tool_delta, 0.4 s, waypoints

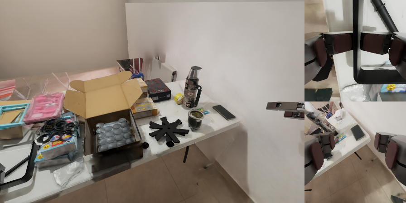R 633 419 573, -22 56 80, 91 41 -4, 101. L -606 641 287, 0 100 -1, -38 1 93, 4. Base. Camera 1364, 1 55 83, 100 -2 0

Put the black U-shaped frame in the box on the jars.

R500500500500500500500 L512450455500500500499 B500500501
